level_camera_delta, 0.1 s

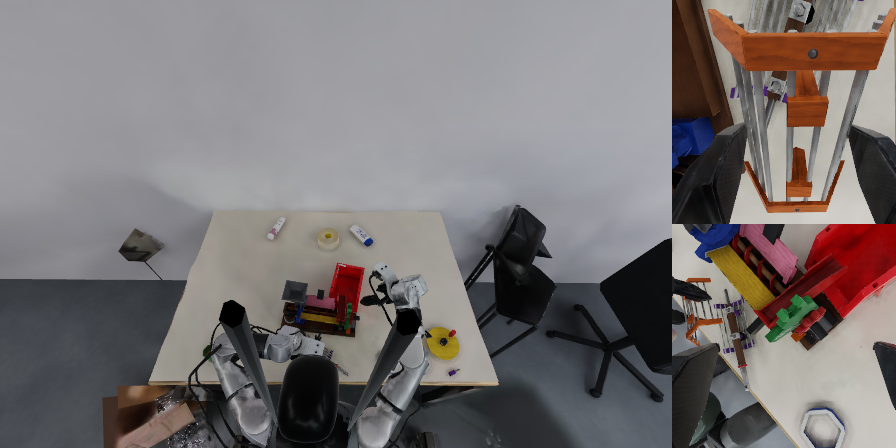R 118 798 390, -59 78 21, 68 35 64, 82. L -105 965 283, 11 99 12, -25 15 -96, 57. Camera 1061, 1 76 65, 100 -1 0

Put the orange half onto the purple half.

R500500500500500500500 L513510503497510509460
